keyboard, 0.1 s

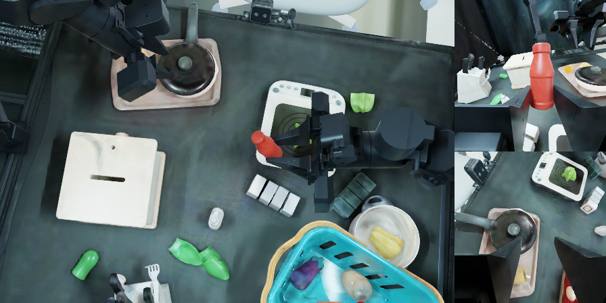R -112 627 303, 54 84 -6, 15 -17 -97, 44. L 72 621 144, -98 19 2, 6 19 98, 25. Camera 768, 0 97 23, 100 0 0

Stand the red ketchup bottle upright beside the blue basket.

R> f1 w1 z2 L> a1 x6
